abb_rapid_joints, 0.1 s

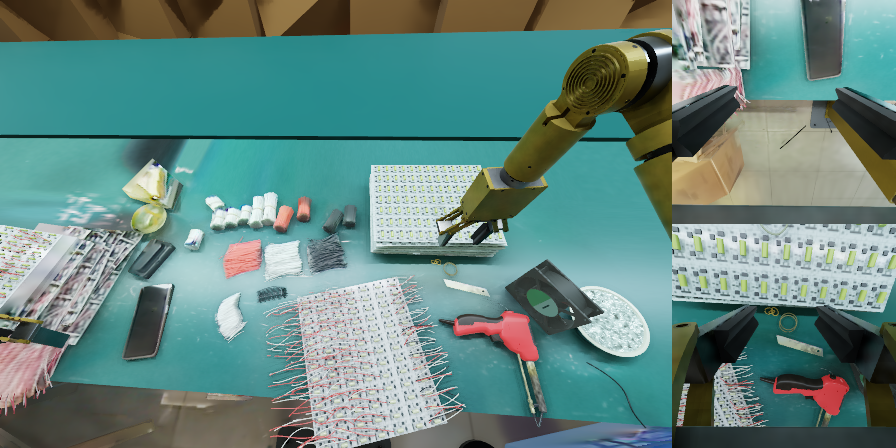R joints -27 73 73 -48 21 104 10, 595 -288 98, 8 1 -100, 10 -100 0, 60. L joints 34 50 -62 -113 -78 135 -69, 342 479 153, -3 0 -100, -1 -100 0, 91. Camera 296 -59 626, 53 7 -84, 6 -100 -4
T_ROB_R: MoveAbsJ [-27.2,73.2,73.4,-48.1,21.5,104.1,9.9], vmax, fine, tool0;
T_ROB_R: g_MoveTo 60.4;
T_ROB_L: MoveAbsJ [34.4,50.2,-61.9,-113.3,-77.7,135.0,-69.3], vmax, fine, tool0;
T_ROB_L: g_MoveTo 91.0;

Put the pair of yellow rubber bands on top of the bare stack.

T_ROB_R: MoveAbsJ [-25.5,72.6,72.0,-45.3,23.6,107.9,8.4], vmax, fine, tool0;
T_ROB_R: g_MoveTo 62.4;
